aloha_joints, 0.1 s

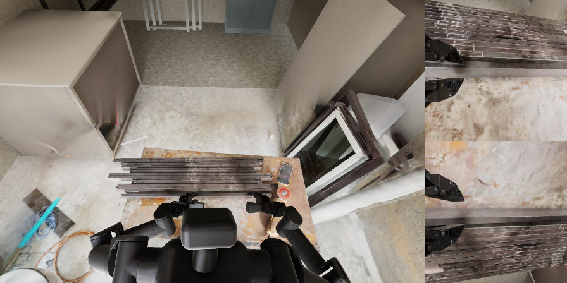R joints 17 -50 8 -118 30 10 43, 422 -240 56, 52 37 -77, 82 4 57, 43. L joints -19 46 -62 -128 -30 55 -30, 411 84 43, 57 -33 -75, -80 -4 -59, 27. Camera -85 -14 1231, 62 1 -79, 3 -100 2
[-0.328, 0.808, -1.083, -2.230, -0.531, 0.955, -0.519, 0.25, 0.289, -0.875, 0.142, -2.060, 0.521, 0.175, 0.755, 0.40]

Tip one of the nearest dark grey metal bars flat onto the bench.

[-0.311, 0.815, -1.094, -2.245, -0.534, 0.972, -0.528, 0.24, 0.281, -0.872, 0.145, -2.058, 0.521, 0.176, 0.756, 0.41]
